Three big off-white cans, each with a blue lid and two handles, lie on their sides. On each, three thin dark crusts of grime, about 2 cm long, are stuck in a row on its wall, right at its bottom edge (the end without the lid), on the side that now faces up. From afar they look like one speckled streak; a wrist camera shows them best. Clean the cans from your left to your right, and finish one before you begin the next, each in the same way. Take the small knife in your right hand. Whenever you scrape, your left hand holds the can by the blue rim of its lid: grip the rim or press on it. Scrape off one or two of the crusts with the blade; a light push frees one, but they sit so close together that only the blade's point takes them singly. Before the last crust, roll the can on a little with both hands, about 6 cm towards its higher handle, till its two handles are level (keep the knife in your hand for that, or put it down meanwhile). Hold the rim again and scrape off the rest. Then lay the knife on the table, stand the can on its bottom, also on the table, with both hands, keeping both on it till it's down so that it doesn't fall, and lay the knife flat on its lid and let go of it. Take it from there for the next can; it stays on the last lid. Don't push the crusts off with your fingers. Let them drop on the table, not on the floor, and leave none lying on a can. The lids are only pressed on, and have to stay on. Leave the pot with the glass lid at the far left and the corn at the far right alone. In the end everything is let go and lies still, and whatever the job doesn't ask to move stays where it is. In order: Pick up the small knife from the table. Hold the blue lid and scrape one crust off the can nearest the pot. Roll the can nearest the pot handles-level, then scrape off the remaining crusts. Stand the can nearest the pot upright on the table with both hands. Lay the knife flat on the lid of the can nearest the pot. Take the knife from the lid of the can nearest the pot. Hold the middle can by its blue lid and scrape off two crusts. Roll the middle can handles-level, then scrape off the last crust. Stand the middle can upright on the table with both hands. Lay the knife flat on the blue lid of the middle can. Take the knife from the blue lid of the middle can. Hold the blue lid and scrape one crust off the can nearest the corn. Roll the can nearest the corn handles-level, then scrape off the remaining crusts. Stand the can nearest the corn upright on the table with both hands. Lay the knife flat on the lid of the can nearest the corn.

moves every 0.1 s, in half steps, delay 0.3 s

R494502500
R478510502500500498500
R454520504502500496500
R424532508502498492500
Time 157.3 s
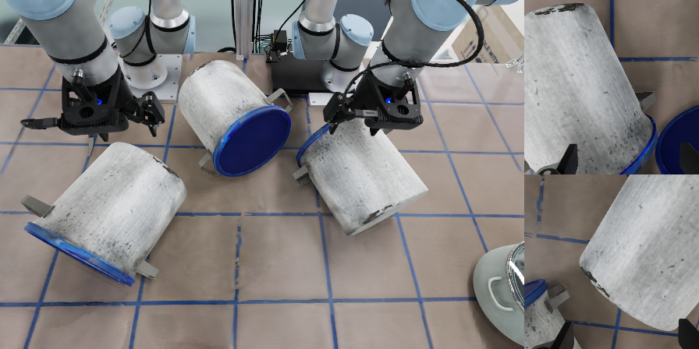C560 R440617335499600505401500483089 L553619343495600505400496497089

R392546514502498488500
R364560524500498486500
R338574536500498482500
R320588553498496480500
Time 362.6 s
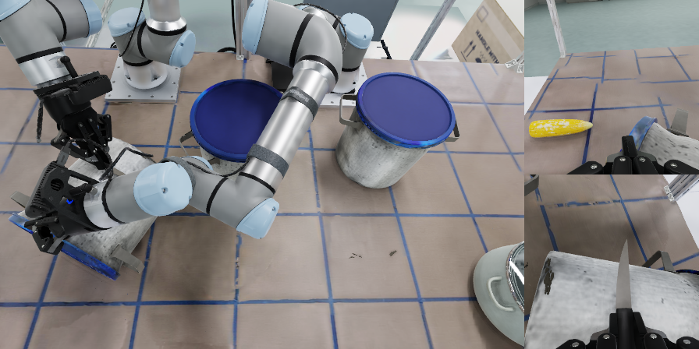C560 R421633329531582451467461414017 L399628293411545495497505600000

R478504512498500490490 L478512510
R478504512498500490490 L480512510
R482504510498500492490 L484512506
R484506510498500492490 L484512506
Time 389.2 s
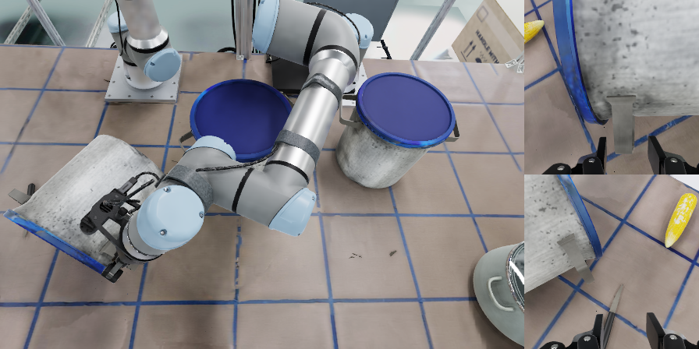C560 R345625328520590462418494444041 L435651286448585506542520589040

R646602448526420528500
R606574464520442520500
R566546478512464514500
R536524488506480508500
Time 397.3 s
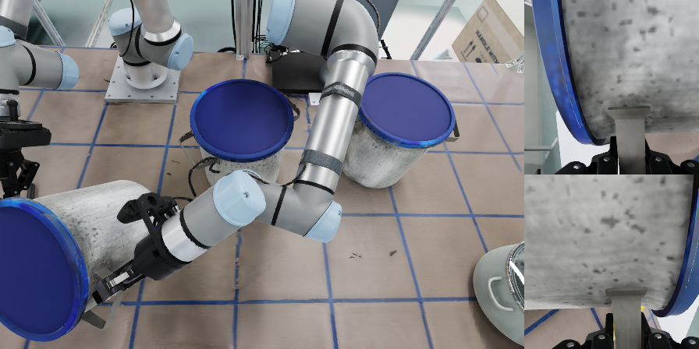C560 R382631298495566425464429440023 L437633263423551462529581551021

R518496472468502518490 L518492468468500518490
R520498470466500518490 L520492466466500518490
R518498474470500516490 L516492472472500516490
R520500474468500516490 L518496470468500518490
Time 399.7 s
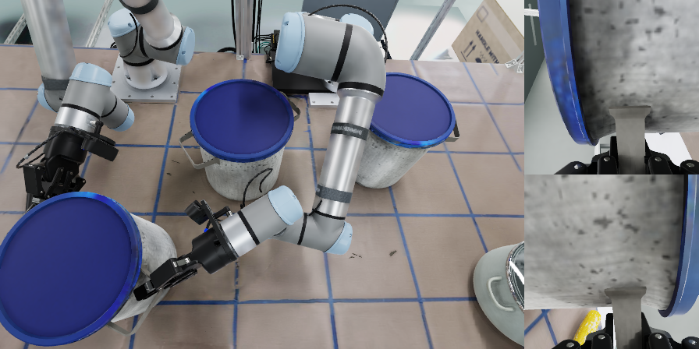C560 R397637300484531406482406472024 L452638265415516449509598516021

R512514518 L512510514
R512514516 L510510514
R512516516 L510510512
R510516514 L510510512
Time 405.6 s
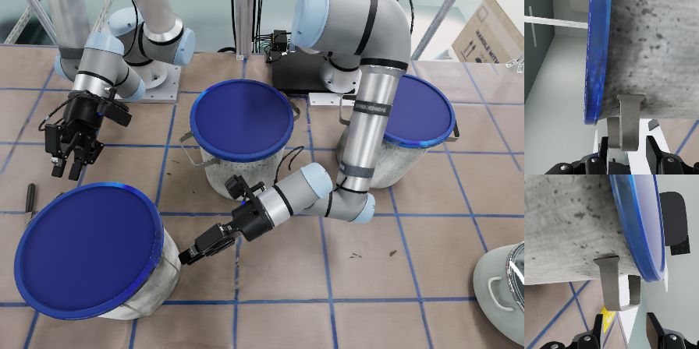C560 R400637322484536408477408468041 L469641281415516450509598516037

R494492506 L504492502
R494492506502502498500 L504492502
R494494506 L504492502
R494494506 L504492502
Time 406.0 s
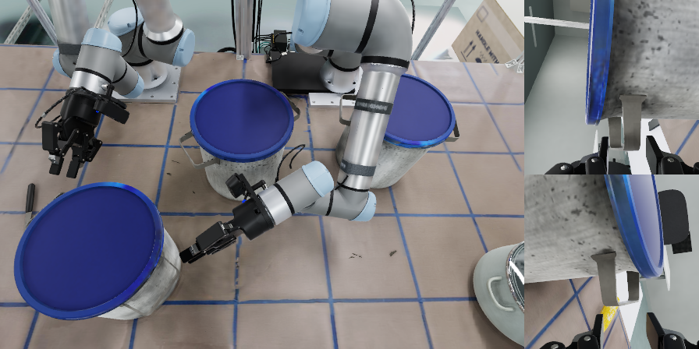C560 R399636323484537409476409467041 L469640281415516450509598516037

R494494506502500498500 L504492502
R494494504 L504494502
R494494504 L504494502
R494494504502500498500 L504494502
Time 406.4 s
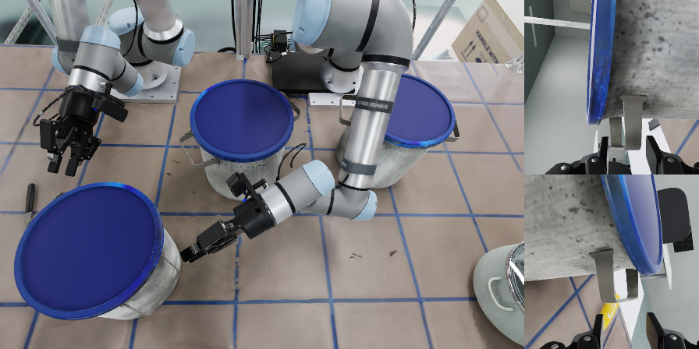C560 R398635324483538409475409467041 L470640282415516450509598516037

R494494504 L504492502
R494494506 L504492502
R494494506502502498500 L502492502
R496496504 L502494500
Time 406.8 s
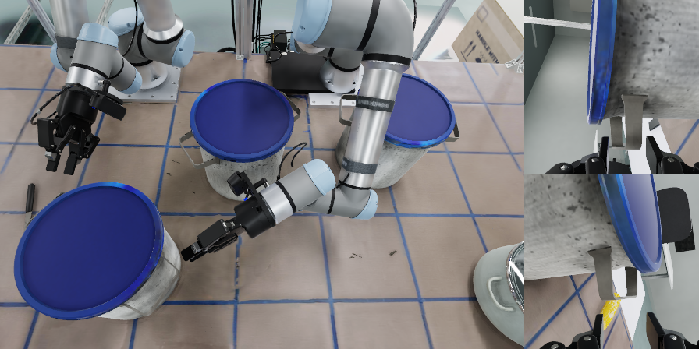C560 R398635325484539409474410466041 L470639282415516450509598516037

R496496504 L502494500
R498498502 L502496500
L502496500
hold
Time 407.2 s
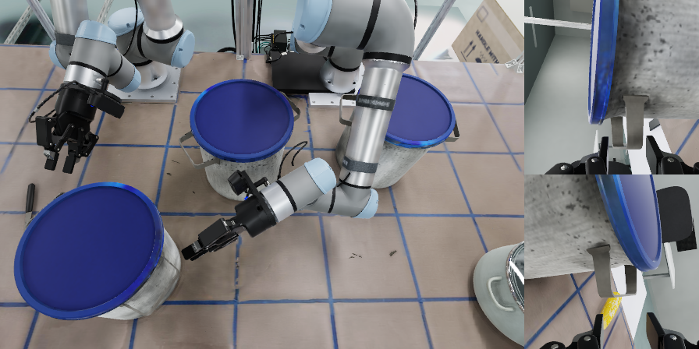C560 R397634325484540410474410465041 L470639282415516450509598516037

hold
hold
hold
hold
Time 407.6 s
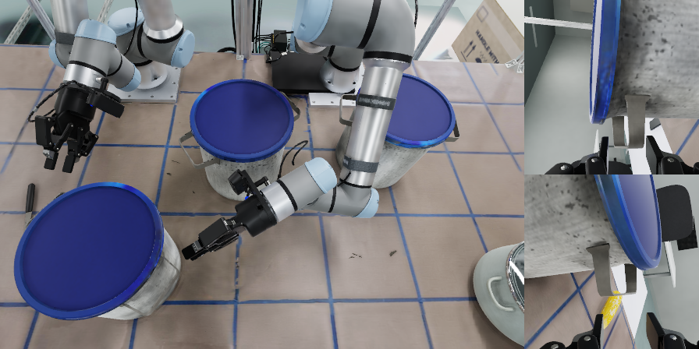C560 R397634325483540410473410465041 L470638282415516450509598516037

R494506496502500498500
R478526488508502492500
R452556478518506482500
R420594470528512468500
R388628466538520456500
R362656470544526442500
R342676480550532430500
R330686497550538418500
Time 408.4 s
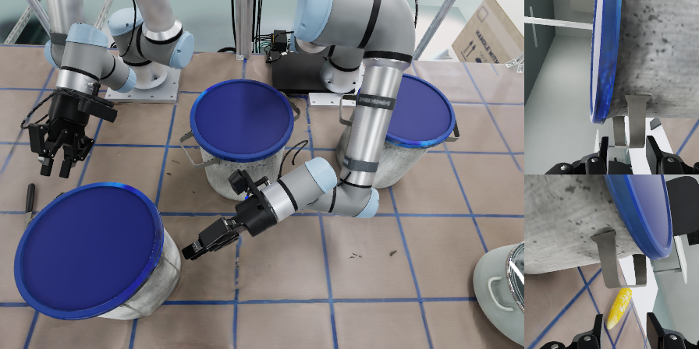C560 R392640323484547413466415460041 L471638282415516450509598516037

R326686515550544410500
R330676531546548406500
R340660544540550406500
R356638552534550410500
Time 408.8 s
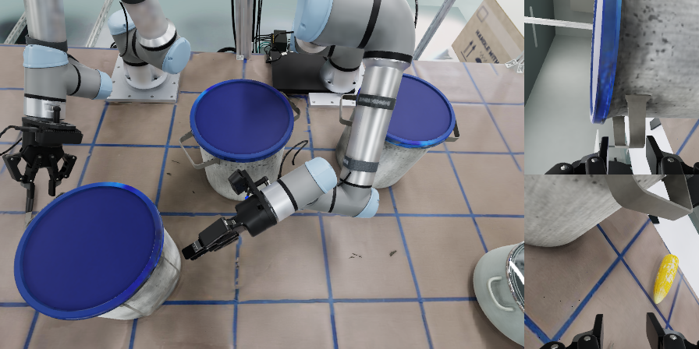C560 R374660320490566426441436451041 L471638282415516450509598516037

R376614552528546418500
R400588548522540432500
R426562538514532448500
R452538526510522466500
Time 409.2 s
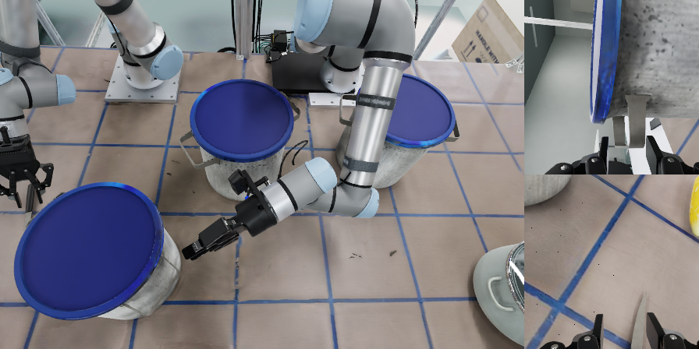C560 R355680325504580440414473458041 L471638282415516450509598516037

R472522514504512480500
R486512508502506490500
R494506504
R496502502
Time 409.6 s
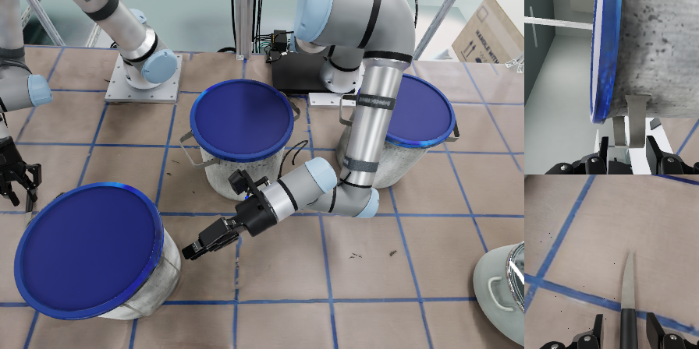C560 R345688329515582444405497470041 L471638282415516450509598516037

hold
hold
hold
hold
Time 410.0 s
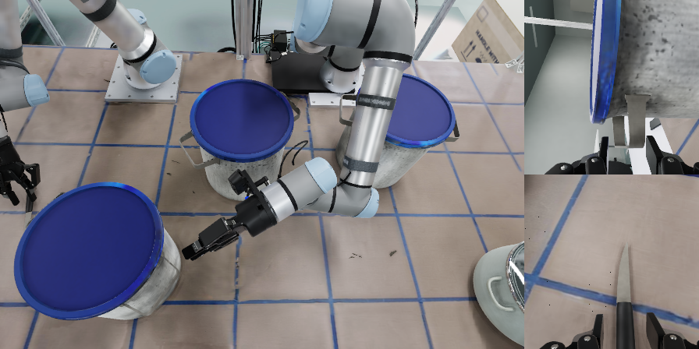C560 R344689330517581444404500471041 L471638282415516450509598516037

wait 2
R502502496
R502504494
R502508492
R502508492
R502508492500502500500
R502508492
R502508492
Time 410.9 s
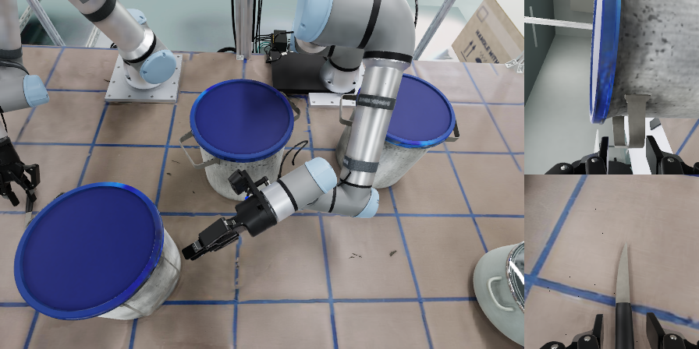C560 R344690330517581444404501471041 L471638282415516450509598516037

R502506492500502500493
R502506494500502500493
R502506494500502500493
R502506494
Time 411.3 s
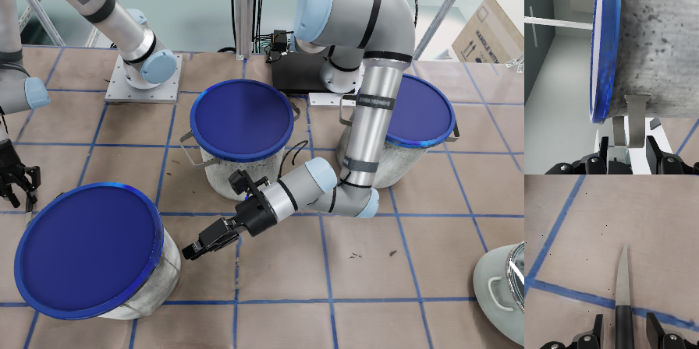C560 R344691329517581444404501472041 L471638282415516450509598516037

R502506494
R500506496500500500492
R500506498500500500492
R500508498500500500492
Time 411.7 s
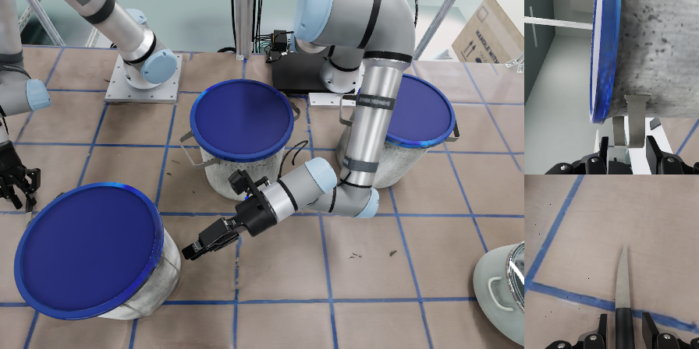C560 R344691328517581444404501473034 L471638282415516450509598516037

R500508498
R500506498
R500506500
hold
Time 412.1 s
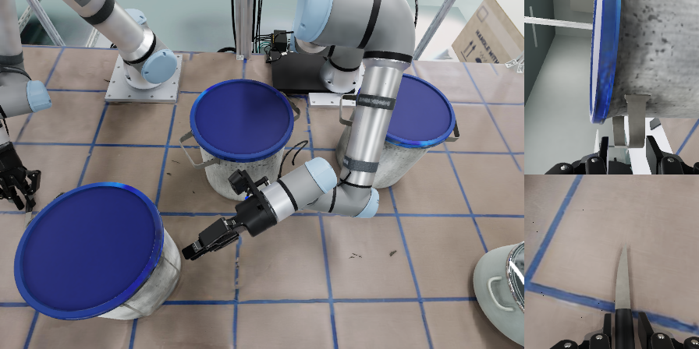C560 R344692328517581444404501473026 L471638282415516450509598516037

hold
hold
hold
hold
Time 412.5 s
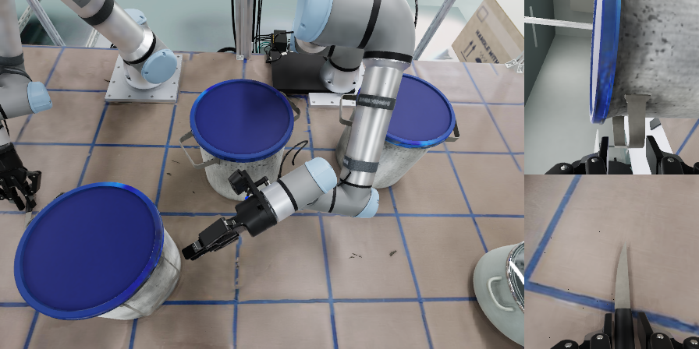C560 R344693328517581444404501473026 L471638282415516450509598516037

R502500500500500500477
R502500500500500500477
R502500498500500500475
hold
R500498498500500500484
R500496498500500500484
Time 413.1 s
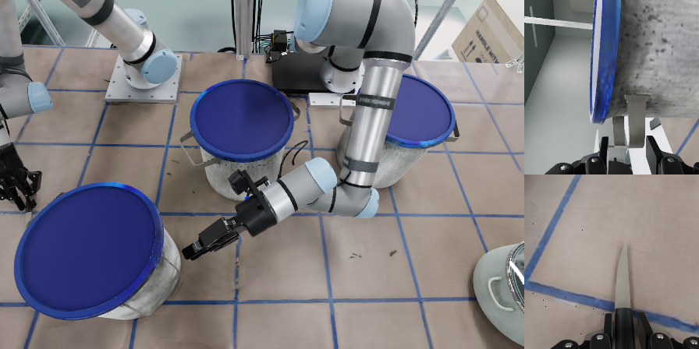C560 R344693328516581444404501473021 L471638282415516450509598516037

R504476492500500500484
R506456484500498500490
R518422464500494500490
R528394444500490500490
R538372428500486502490
R546358418500484502490
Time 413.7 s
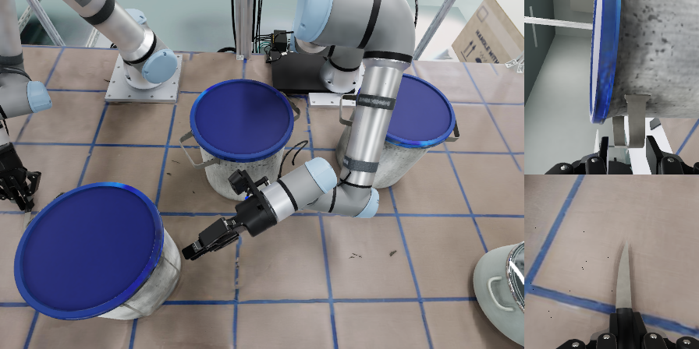C560 R345691327517581444404501472017 L471638282415516450509598516037

R550350412500484502490
R540382432500488500490
R540382432500488500490
R540378430500486500490
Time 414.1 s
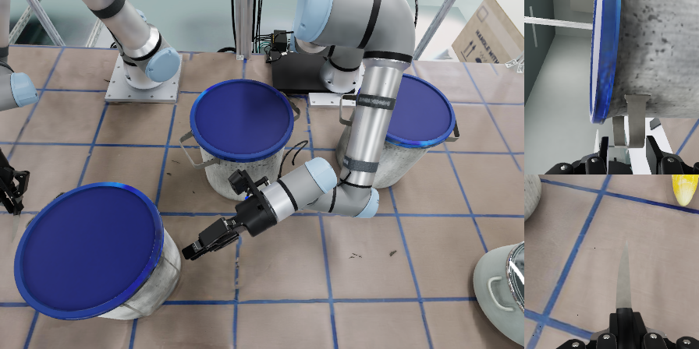C560 R349678319519581445405501468017 L471638282415516450509598516037

R544368422500486500490
R548356416500484500490
R550350412500484500490
R540382432500486500490
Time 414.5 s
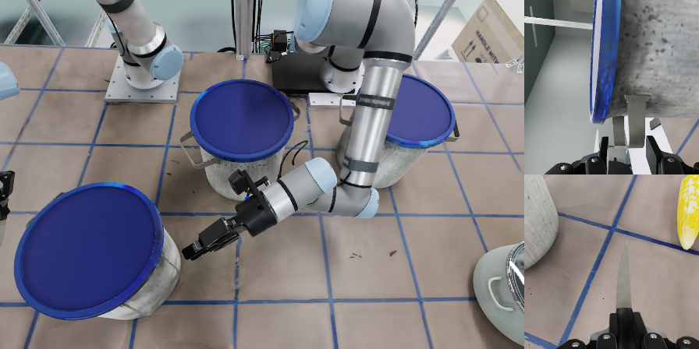C560 R354663310522581446407501462017 L471638282415516450509598516037

R540382432500486500490
R540378430500486500490
R544368422500486500490
R548356416500484500490
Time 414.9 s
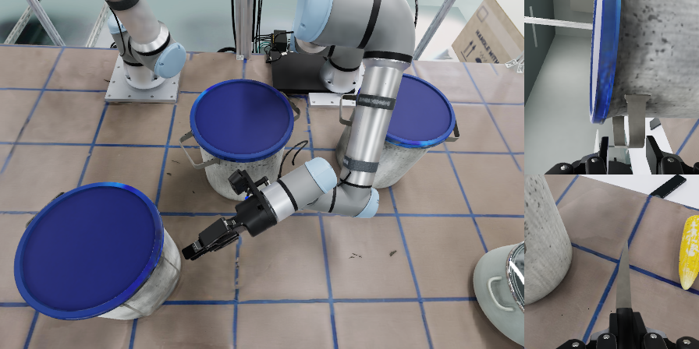C560 R359647300526581448410501456017 L471638282415516450509598516037

R550352412500484500490
R552350410500482500490
R546366420500484500490
R540384430500486500490
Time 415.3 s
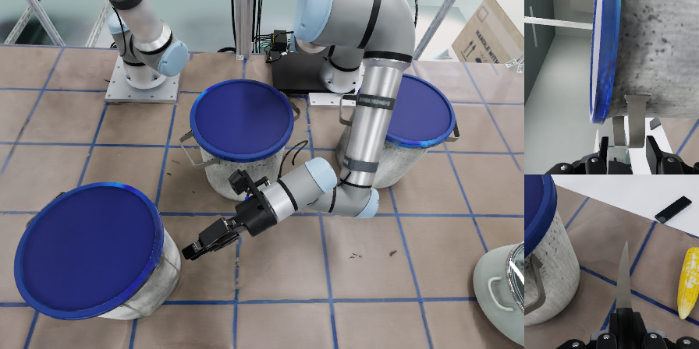C560 R364632291529581450413501451017 L471638282415516450509598516037

R528418452500490500490
R518448470
R510472484
R506486492
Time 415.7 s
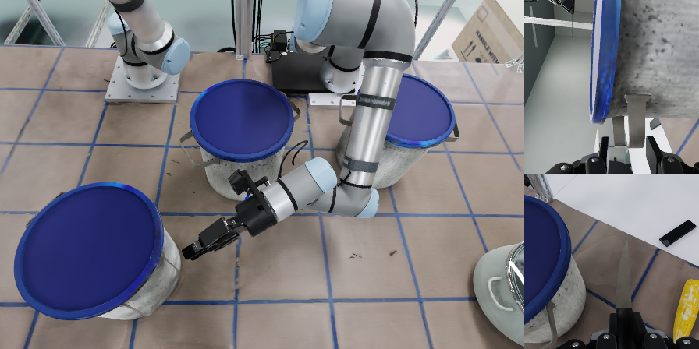C560 R369616281532581452416501446017 L471638282415516450509598516037

R502494496
hold
hold
hold
